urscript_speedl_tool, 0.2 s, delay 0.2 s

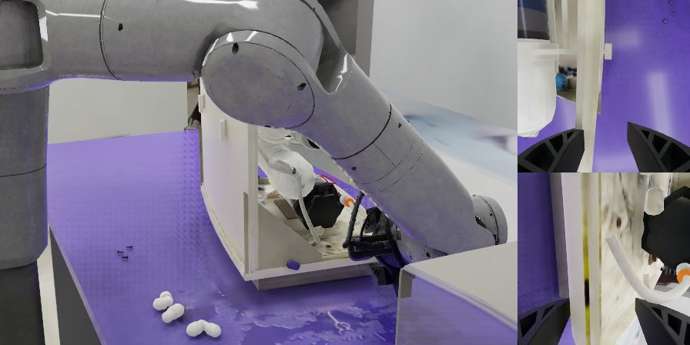R 183 412 919, -20 47 86, -15 -88 45, 48. L -112 177 1187, -1 100 2, -97 -1 -25, 40. Camera 468, 0 31 95, 100 -1 0

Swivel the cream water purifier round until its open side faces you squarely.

speedl(in_tool([0.000, 0.000, 0.000, 0.00, 0.00, 0.00]), a=5) # right
rq_move(130) # right
speedl(in_tool([0.001, 0.000, 0.009, 0.00, 0.00, 0.00]), a=5) # left
rq_move(155) # left
